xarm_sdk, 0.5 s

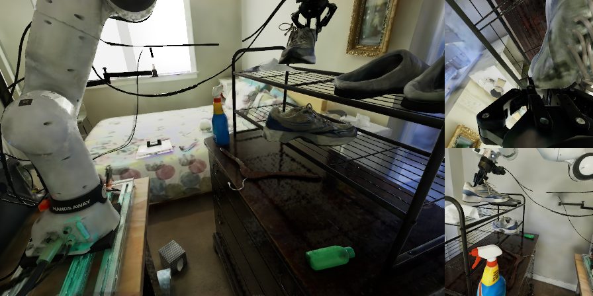R 766 166 443, 30 32 -90, -89 44 -14, 19. Camera 266 -548 440, 20 88 -43, 97 -25 -6
arm.set_servo_cartesian([765.9, 165.8, 442.6, -171.4, 24.4, -113.1])
arm.set_gripper_position(179)

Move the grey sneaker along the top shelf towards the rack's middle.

arm.set_servo_cartesian([708.9, 178.3, 430.7, -172.0, 26.7, -80.1])
arm.set_gripper_position(1)
